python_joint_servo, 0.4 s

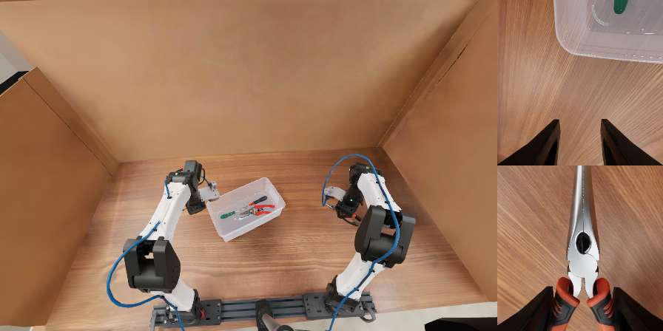R joints -20 106 84 -71 0 -68, 307 -365 102, -7 3 -100, 74 -67 -7, 46. L joints -5 98 85 -68 -9 60, 346 246 160, 16 13 -98, -89 -41 -20, 33. Camera -48 27 900, 63 -1 -78, -5 -100 -3
right.servo_j([-0.351, 1.857, 1.464, -1.240, 0.002, -1.189])
right.gripper.move(0.046)
left.servo_j([-0.094, 1.713, 1.489, -1.195, -0.158, 1.055])
left.gripper.move(0.033)

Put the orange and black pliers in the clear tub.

right.servo_j([-0.141, 1.790, 1.547, -1.329, 0.002, -1.151])
right.gripper.move(0.001)
left.servo_j([0.017, 1.643, 1.441, -1.178, -0.111, 1.206])
left.gripper.move(0.034)
